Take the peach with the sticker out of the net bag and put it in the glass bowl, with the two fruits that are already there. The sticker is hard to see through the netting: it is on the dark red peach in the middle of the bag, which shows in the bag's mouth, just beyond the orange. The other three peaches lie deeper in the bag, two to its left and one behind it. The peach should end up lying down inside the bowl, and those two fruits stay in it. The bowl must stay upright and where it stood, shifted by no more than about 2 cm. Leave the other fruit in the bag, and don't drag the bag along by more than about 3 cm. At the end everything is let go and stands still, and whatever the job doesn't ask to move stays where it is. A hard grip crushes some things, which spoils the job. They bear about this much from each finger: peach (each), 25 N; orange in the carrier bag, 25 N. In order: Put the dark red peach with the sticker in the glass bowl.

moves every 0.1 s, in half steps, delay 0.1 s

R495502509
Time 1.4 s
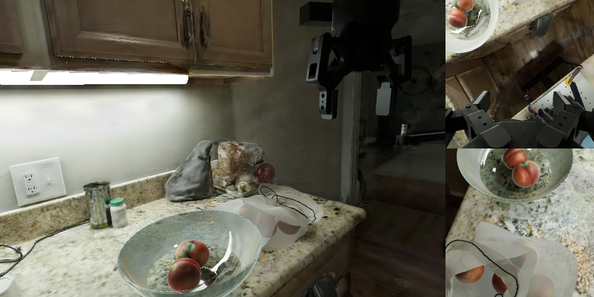C510 R547508337498600501597502525085

R483508536500506500500
R468518578500512500500
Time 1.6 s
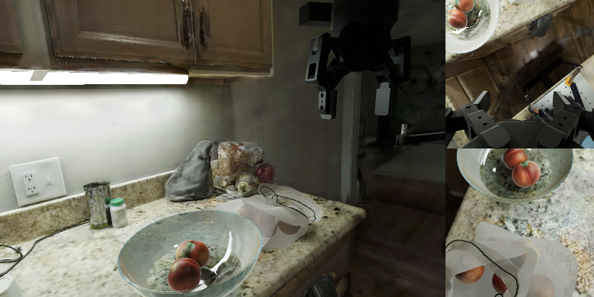C510 R547508338498600502597502525085

R453532620498518499500
R444550654498522499500
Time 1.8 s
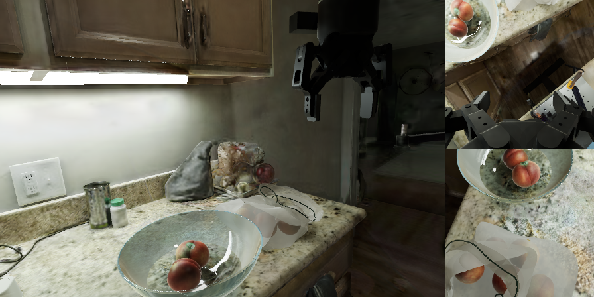C510 R544510345498600502598502521085

R441570681498526499500
R443594698498530499500
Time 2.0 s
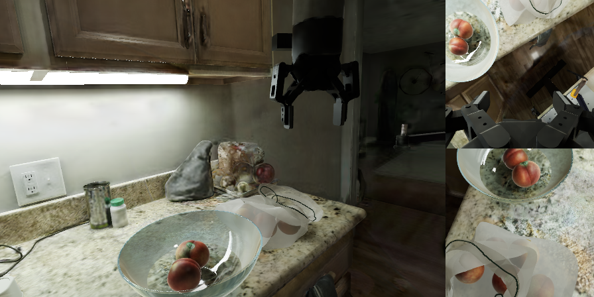C510 R538515360498600501599502514085

R451616709499532497500
R461636708497532496500
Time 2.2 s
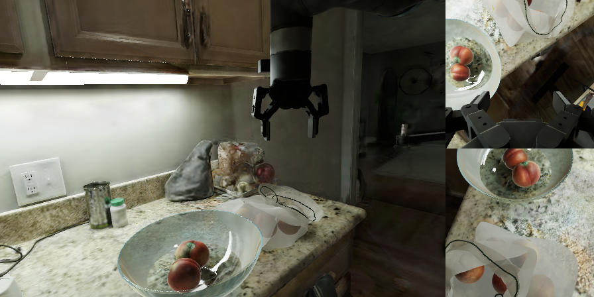C510 R533523378498600501600502504085

R473650698499530497500
R486656678498528499500
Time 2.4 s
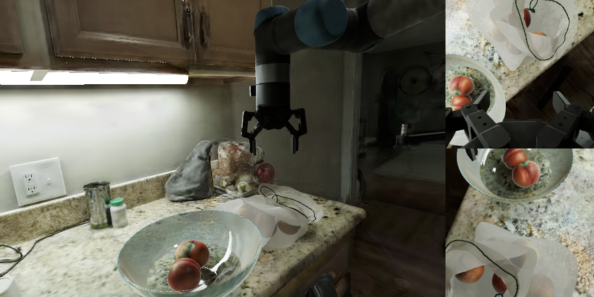C510 R529536397499600501600501494085

R496652654498526499500
R505636624496524498500
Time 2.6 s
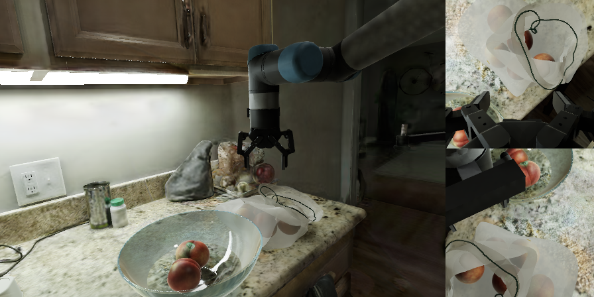C510 R528549413499600501599501486085

R506610591498518499500
R506572553498510499500
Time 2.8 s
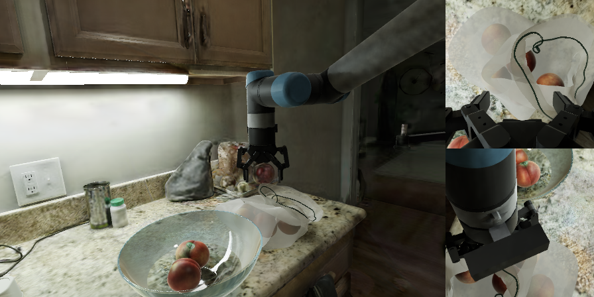C510 R528561424500600500598500479085

R503534524
R502512505
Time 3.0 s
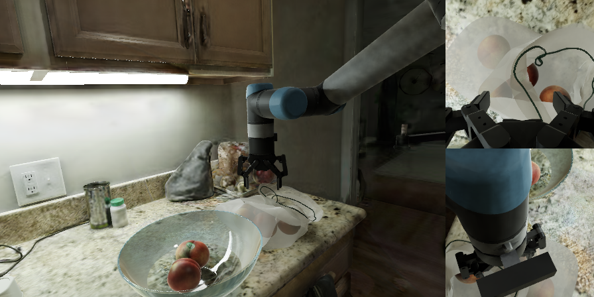C510 R528567429500600500597500476085

R503504499
R503506499
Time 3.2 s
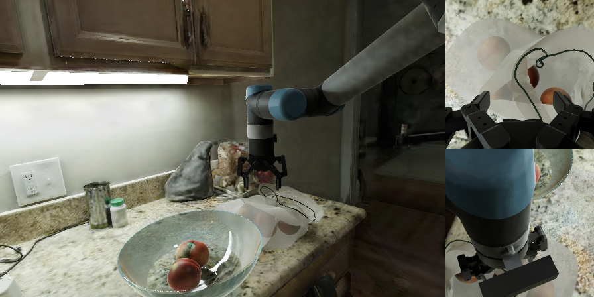C510 R528567429500600500597500476085

R503506499
R503506499
R501504498
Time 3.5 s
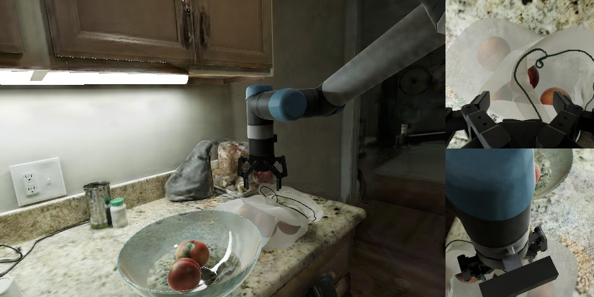C510 R529568429500600500597500476085

R501502498
hold
R504514502
R504524505500502500500
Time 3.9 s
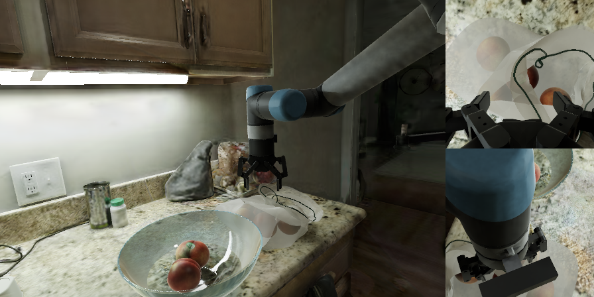C510 R529568429500600500597500476085

R505532507
R503524504
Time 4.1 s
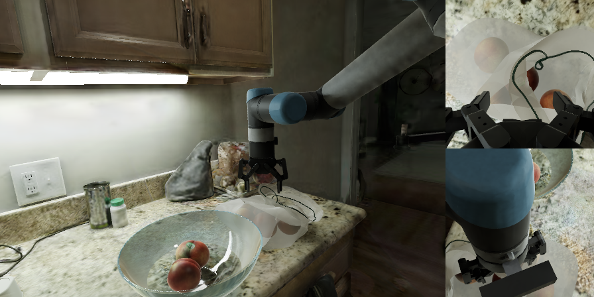C510 R529570430500600500597500475085

R503526504
R502528501500502500500
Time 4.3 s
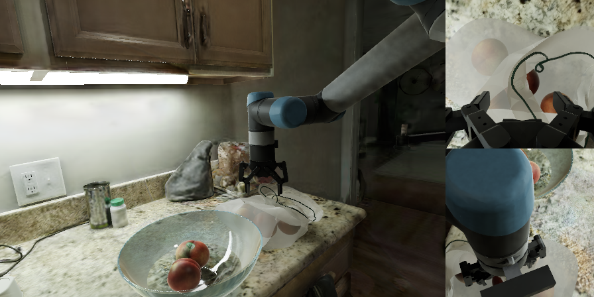C510 R529573430500600500597500475085

R502534501
R502524501
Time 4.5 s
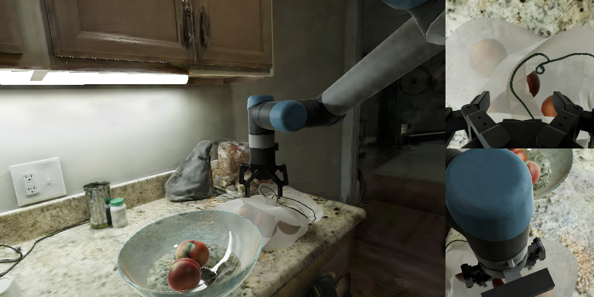C510 R529575431500600500597500475085

R502526501
R502528501
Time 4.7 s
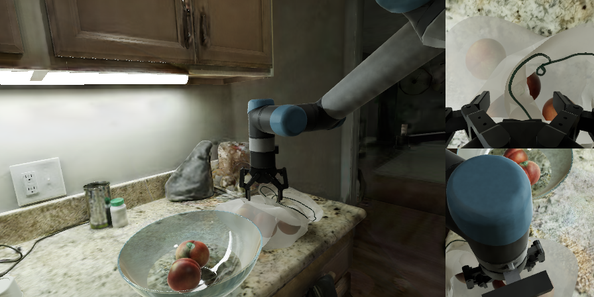C510 R530577431500600500597500474085

R500534500
R500526500
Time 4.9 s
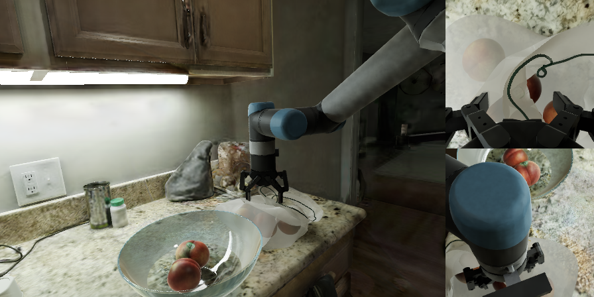C510 R530580431500600500597500474085

R500526500
R500528500
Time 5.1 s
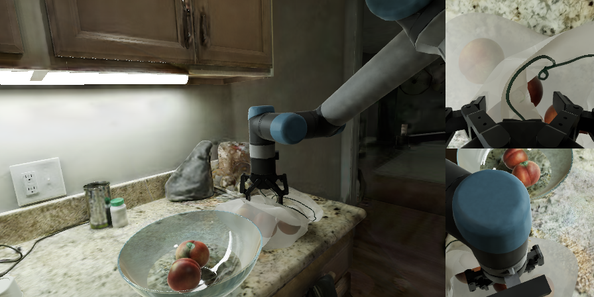C510 R530582431500600500597500474085

R500534500
R500526500
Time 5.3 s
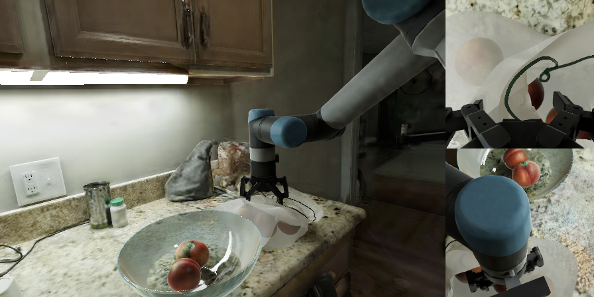C510 R530585431500600500597500474085

R500524500
R500524500
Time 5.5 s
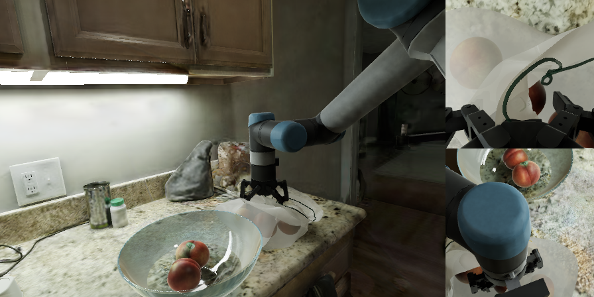C510 R530587431500600500597500474085

R501524498
R501518498
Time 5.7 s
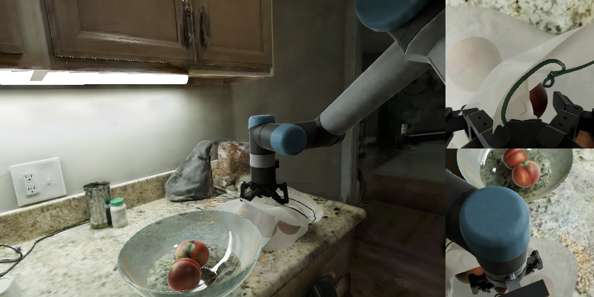C510 R530589431500600500597500474085

R500510500500500500479
R500506500500500500479
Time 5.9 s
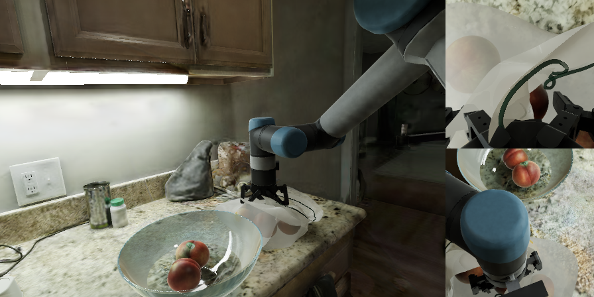C510 R530591431500600500597500474084

R500502500500500500481
hold
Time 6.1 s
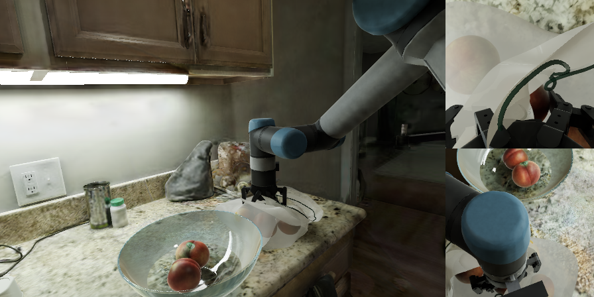C510 R530591431500600500597500474066

hold
hold
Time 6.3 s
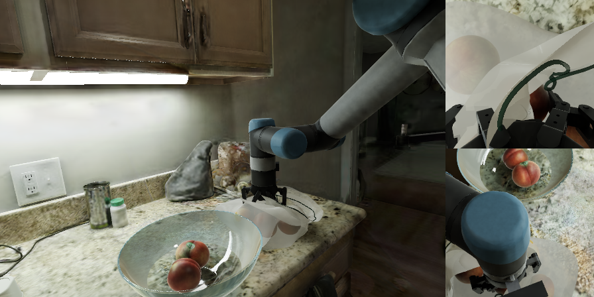C510 R530591431500600500597500474064

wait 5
R500484500
R500470500
R500440500
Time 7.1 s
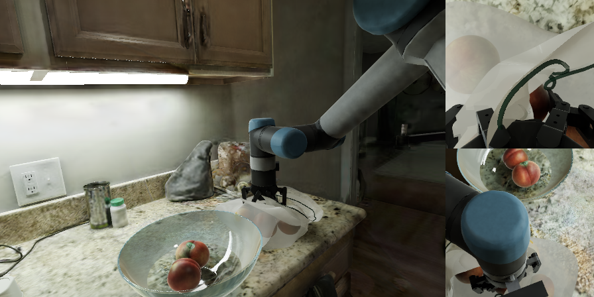C510 R530590431500600500597500474064

R499420502
R493404492502516501500
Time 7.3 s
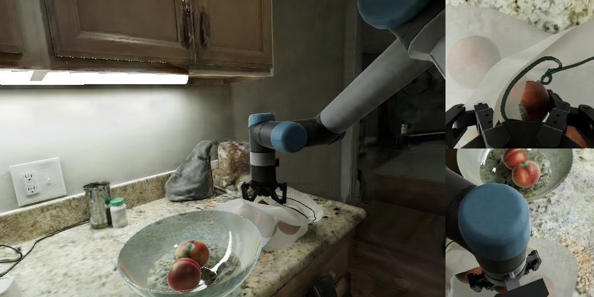C510 R530584430500600499597499474064

R485404481502532501500
R475412462502544501500
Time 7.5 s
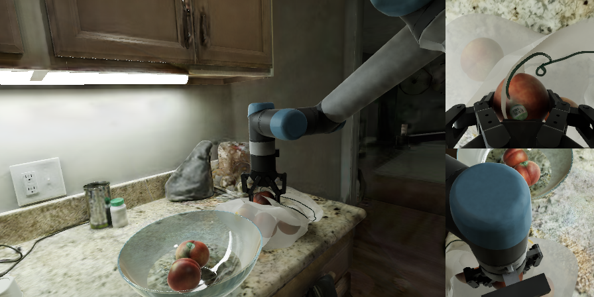C510 R529576429500600499594500466064

R466418453502544501500
R460426443502544501500
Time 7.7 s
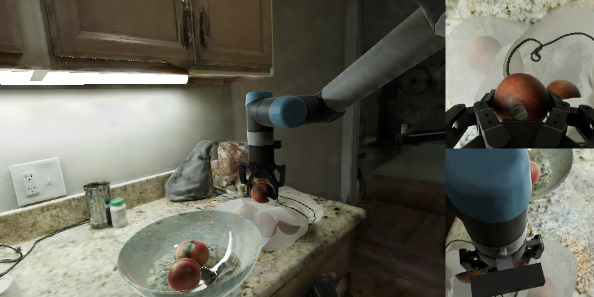C510 R527570426500600499590500456064

R458428437500544500500
R457430435500544500500
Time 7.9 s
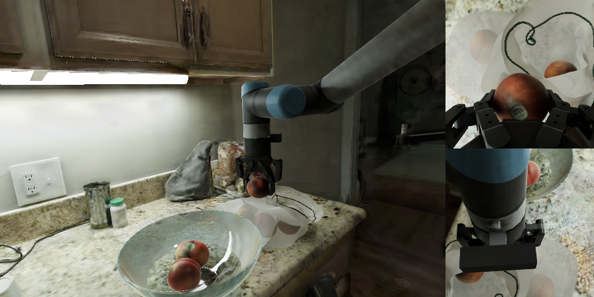C510 R524564421500600500583500444064

R458432433500544500500
R463442442502544501500
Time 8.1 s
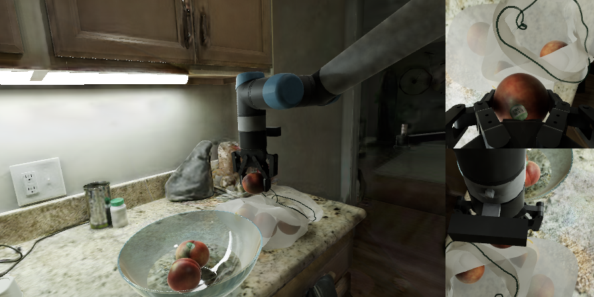C510 R520559415500600499574499433064

R467450451502544501500
R480470474502526501500
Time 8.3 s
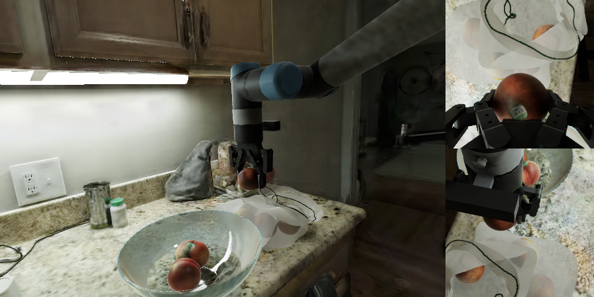C510 R517554410500600499563499423064

R491482486502510501500
R499492497
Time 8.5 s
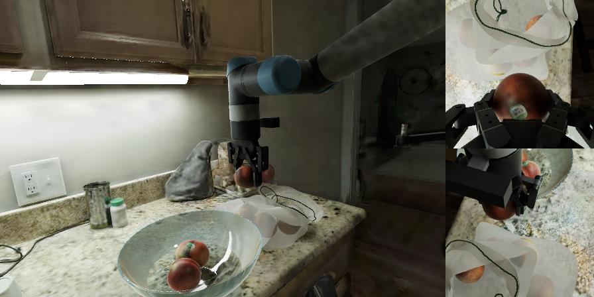C510 R516552408500600499557499418064

R498492499
R498494499
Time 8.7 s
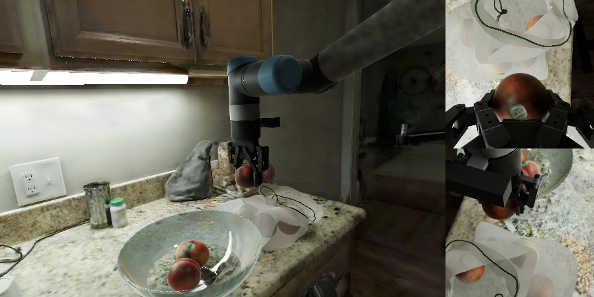C510 R516552407500600500557500418064

R498494499
R498496499
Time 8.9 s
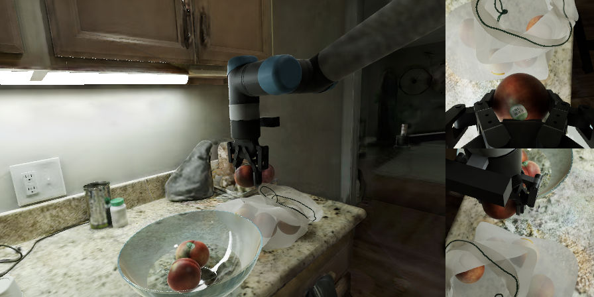C510 R515552407500600500557500418064

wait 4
R493502492500502500500
R476512472500510500500
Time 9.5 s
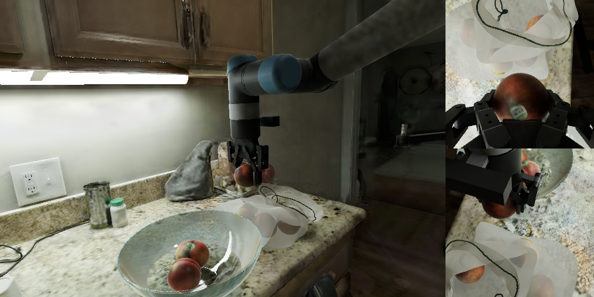C510 R515552407500600500557500418064

R455526445500518500500
R435538416500528500500
